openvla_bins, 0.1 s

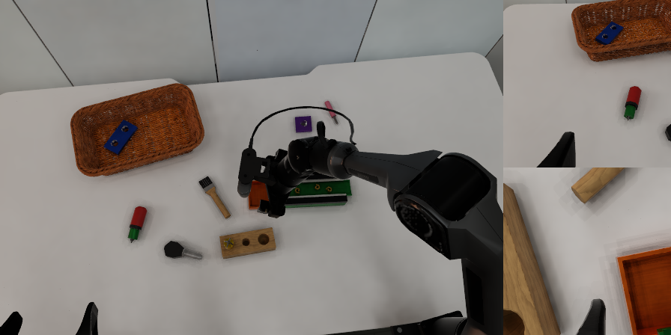R 30 56 836, -33 36 87, 13 -90 42, 75. L -276 210 527, -7 -59 80, 99 -12 0, 100. Camera 846, 0 -38 -92

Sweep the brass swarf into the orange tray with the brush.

121 131 126 127 141 145 90 128 128 128 128 128 128 255
